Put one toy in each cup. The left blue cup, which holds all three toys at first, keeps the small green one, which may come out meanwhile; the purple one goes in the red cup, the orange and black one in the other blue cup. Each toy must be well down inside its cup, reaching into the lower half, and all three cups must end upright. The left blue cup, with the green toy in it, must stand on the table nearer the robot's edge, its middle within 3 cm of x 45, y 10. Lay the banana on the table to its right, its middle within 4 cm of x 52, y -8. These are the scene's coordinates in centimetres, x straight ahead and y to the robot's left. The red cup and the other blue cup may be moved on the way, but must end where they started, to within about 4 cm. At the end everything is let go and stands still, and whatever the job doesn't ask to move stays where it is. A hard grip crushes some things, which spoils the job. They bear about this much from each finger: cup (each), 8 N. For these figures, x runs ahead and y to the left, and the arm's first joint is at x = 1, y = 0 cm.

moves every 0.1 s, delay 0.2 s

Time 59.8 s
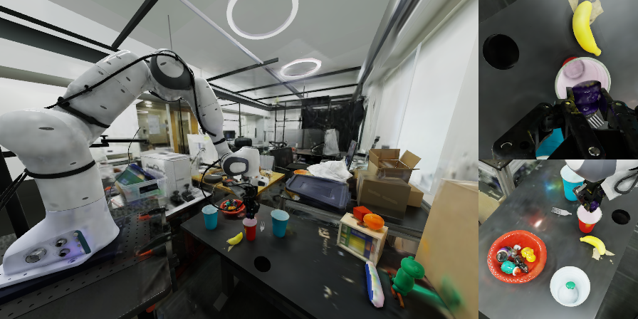C512 R516607402500600499457501590032e443456377

R499497500
R498497499
R498498499
R498498499
R498498499
R498498499
R498498499
R497503499
R496508499
R496515499
R497521499
R498522499
R500521499
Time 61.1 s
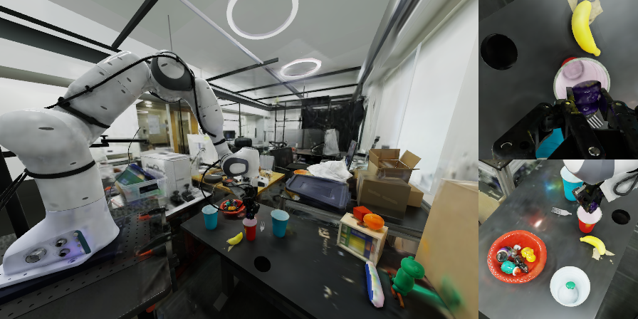C512 R515609402500600500457500590032e444457377

R502516500
R503512501
R504508501
R505507502
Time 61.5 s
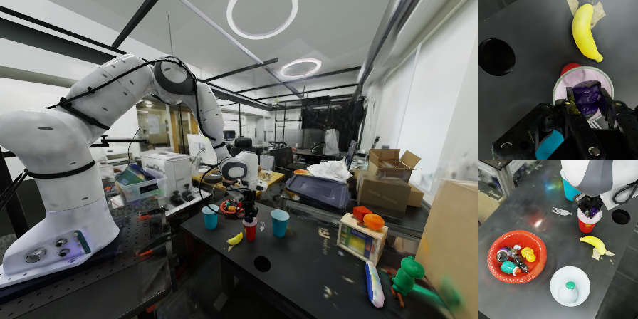C512 R514613402500600499457501590032e445459378

R505507502
R505507502
R504506502501500500514
R503505501500500500505
R502502500500500500505
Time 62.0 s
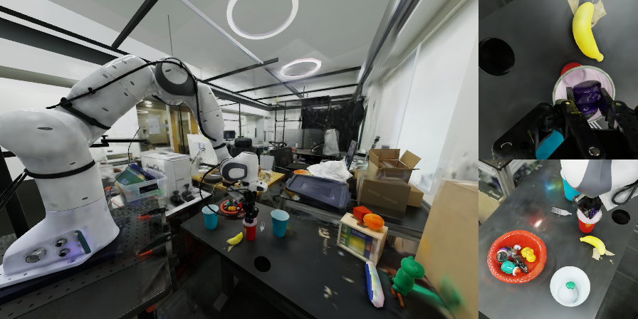C512 R515614402500600500457500590034e446460378

hold
hold
hold
R499499500
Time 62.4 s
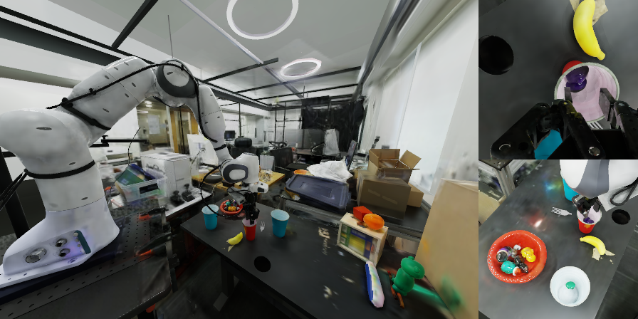C512 R516614402500600500457500590037e446460378

R498499500
R498499500
R498499500
R498499500
R498499500
R498499500
R498499499
R499499499
R499499499
R499499499
R495491498
R492484496
R489468498500500500522
R488454500500500500522
R475449509500500501520
R461449517499500501511
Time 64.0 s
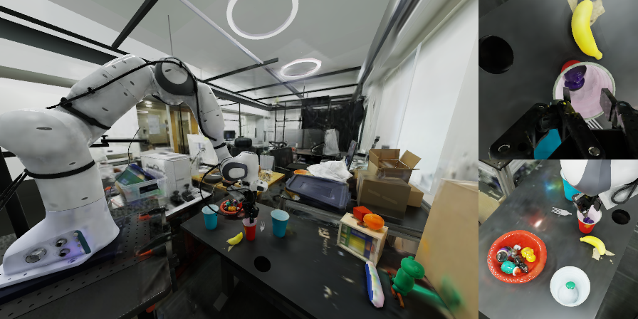C512 R515610403501600501457500590048e443457377

R445452528
R434454536
R430456539497501501500
R430457539497501501500
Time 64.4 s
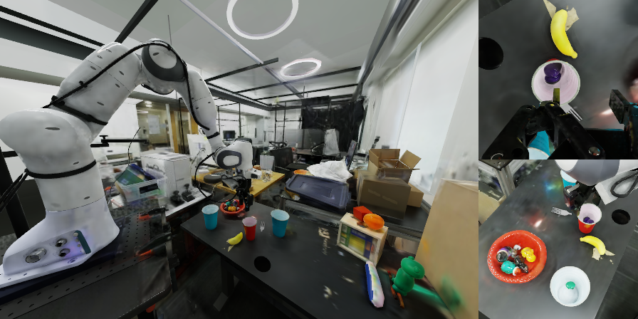C512 R504597413501600502455498589059e434446377

R438460533498502501500
R445463527498502500500
R457468518498502500500
R465473512497502500500
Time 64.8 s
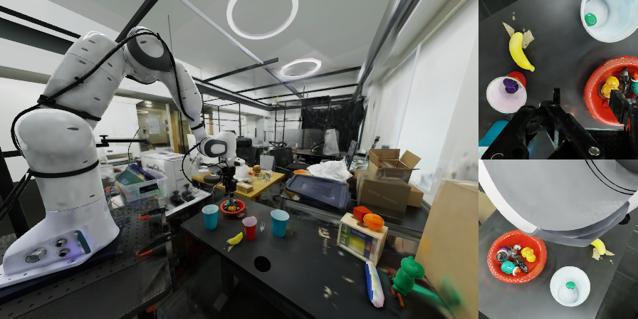C512 R483585430500600502455498589059e420437378

R476479505497502500500
R485484501497502500500
R493490496498502499500
R498493494498502499500
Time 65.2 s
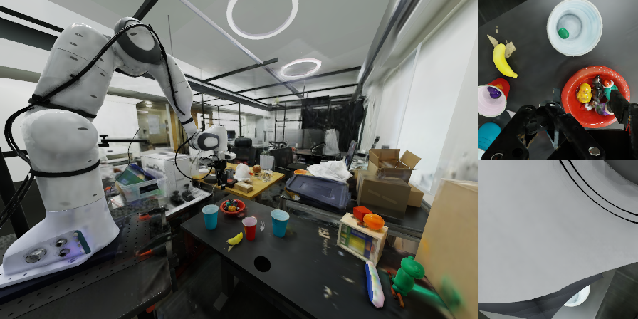C512 R475580434499600502455498589059e415433377

R500495493498502499500
R500495493498502499500
R500495494498502499500
R500495495498502499500
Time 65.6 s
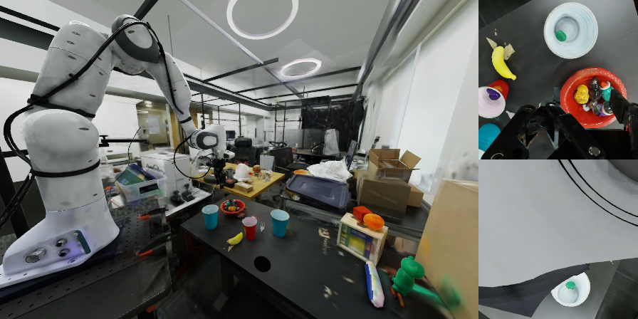C512 R474580434499600502455498589059e414433376

R500495496
R499496497
R499498498
hold
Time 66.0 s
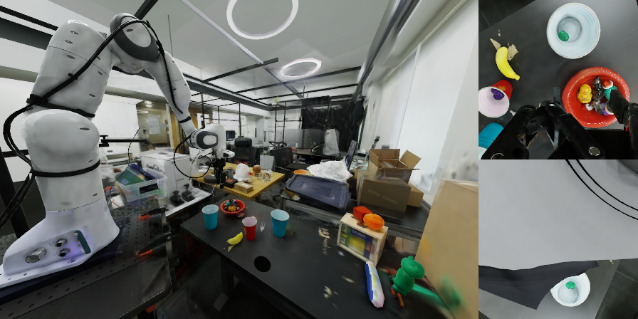C512 R474579433500600500456500590059e413432376

hold
hold
hold
hold
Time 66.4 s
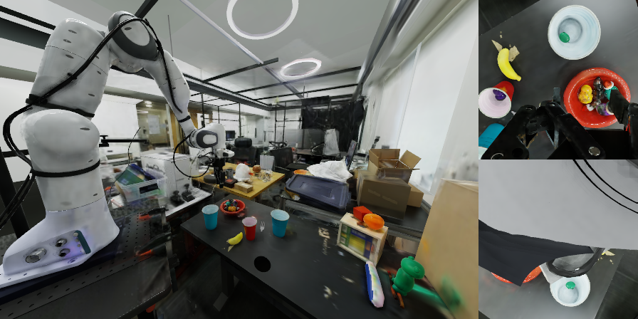C512 R474578433500600500457500590059e413432375

hold
hold
hold
hold
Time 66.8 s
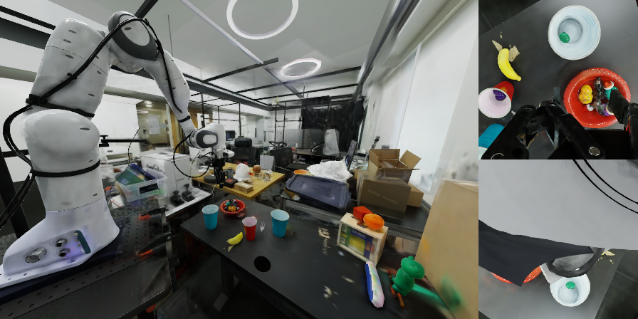C512 R474578433500600500457500590059e413432375

hold
hold
hold
hold
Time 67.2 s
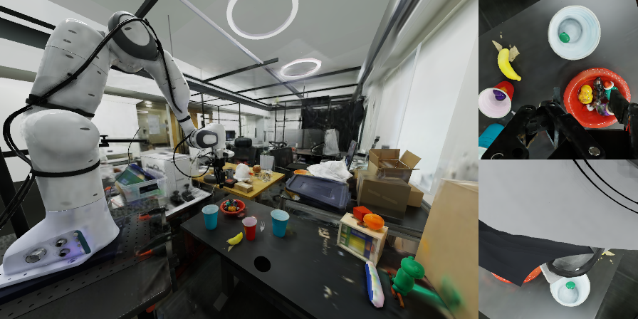C512 R474578433500600500457500590059e413432375

hold
hold
hold
hold
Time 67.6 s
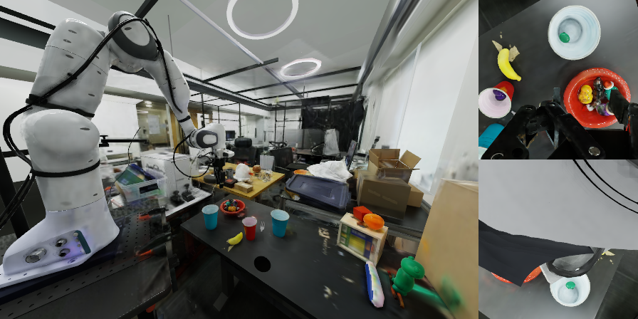C512 R474578433500600500457500590059e413432375

done
